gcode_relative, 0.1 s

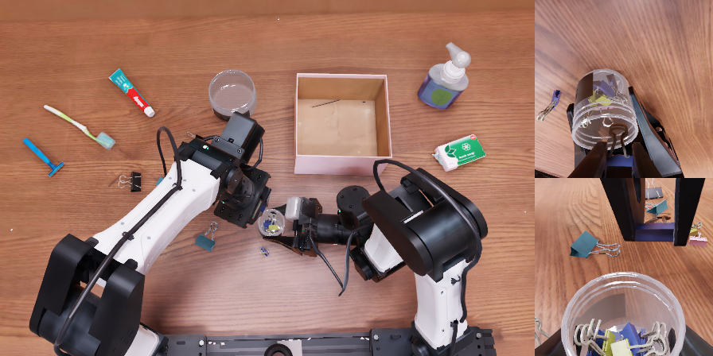R 235 21 31, 17 94 -30, 98 -18 -1, 50. L 252 44 92, -4 -36 -93, 88 -46 14, 16. Camera 25 32 908, 33 0 -94, -3 -100 -1

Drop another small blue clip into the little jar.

T1 G91 G1 X0.0 Y0.0 Z0.0 A0.0 B0.0 C0.0 S44.5
T2 G91 G1 X-0.7 Y-2.2 Z-3.8 A-0.1 B0.5 C1.1 S9.3
